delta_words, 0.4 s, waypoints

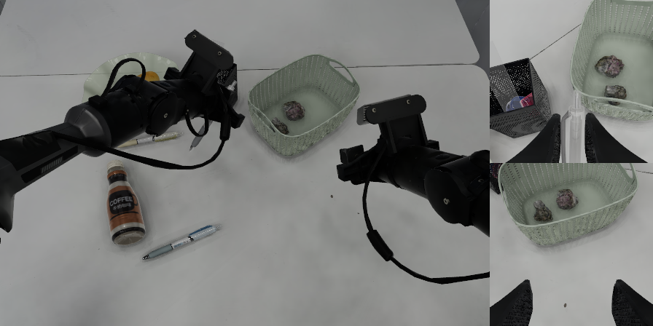R 183 517 328, -20 73 66, 96 0 29, 53. L -36 522 447, 40 66 63, 79 11 -61, 15. Camera 695, 0 86 51, 100 0 0

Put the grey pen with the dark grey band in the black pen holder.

R right 0 tipaway 0 open 1 L left 28 up 92 away 82 tipaway 23 ccw 8 tipright 19 close 15
